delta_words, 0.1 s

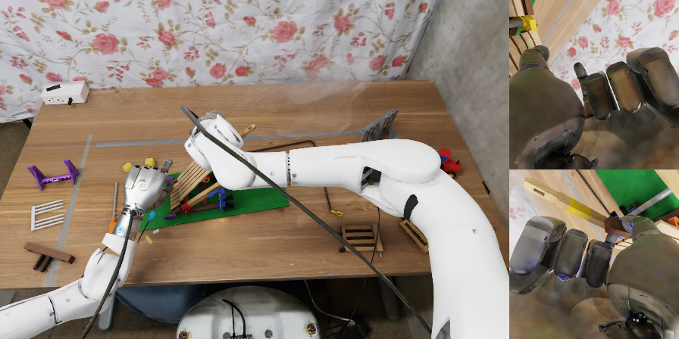R -98 721 538, 31 95 9, 20 3 -98, 9, tips -39 -156 235, -38 -172 236, -19 -147 138, 2 -149 134, 22 -157 126. L -237 783 520, -4 66 75, -3 -75 66, 39, tips -75 144 227, -74 193 227, -35 155 127, -17 158 124, 2 165 116. Camera 896, 0 83 56, 100 0 0

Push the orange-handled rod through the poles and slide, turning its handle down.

R right 4 down 6 away 1 tipaway 0 close 9t500500500i500500500r500500500l500500500 L right 0 tipaway 0 open 2i500500500
